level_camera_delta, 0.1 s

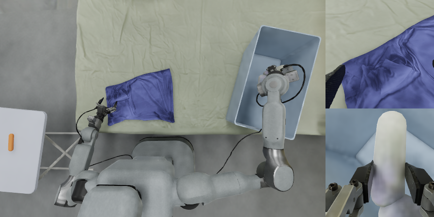R 481 991 236, 37 85 36, 41 19 -89, 39. L -516 1212 123, 21 58 79, 97 -1 -26, 100. Camera 1820, -11 99 4, 99 11 0

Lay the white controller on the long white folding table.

R489473516504496498461
